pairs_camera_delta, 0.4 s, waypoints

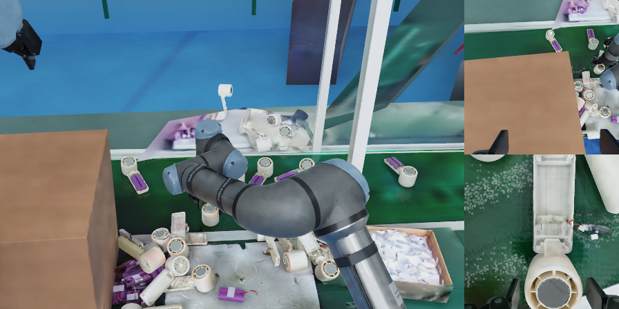R -69 175 1557, -1 80 60, 95 20 -25, 68. L -390 -154 851, 0 43 90, 100 0 0, 88. Camera 1120, 0 -80 -60

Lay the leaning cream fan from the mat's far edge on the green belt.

R: position x=-30 y=-42 z=-94 rotation rx=+2.3 ry=-1.4 rz=-3.6 grip=+1
